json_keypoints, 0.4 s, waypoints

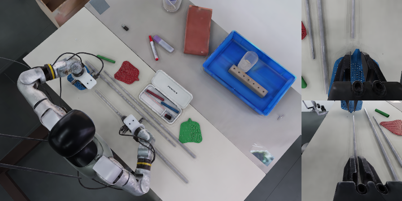R 196 -5 24, 5 88 -47, 100 -7 -1, 6. L 202 212 42, -4 -36 -93, -100 5 2, 17. Camera 65 -269 1431, 19 16 -97, 65 -76 1
{"right": {"points": [189.4, -110.5, 81.1, 182.7, -4.1, 24.4, 208.6, -5.8, 24.1]}, "left": {"points": [207.0, 255.6, 153.3, 183.9, 213.2, 41.9, 220.7, 211.3, 41.1]}}

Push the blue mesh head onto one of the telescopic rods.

{"right": {"points": [189.6, -110.5, 81.0, 185.2, -4.2, 24.3, 206.5, -5.6, 24.0]}, "left": {"points": [208.6, 255.2, 156.8, 194.0, 212.1, 45.1, 217.4, 210.8, 45.1]}}
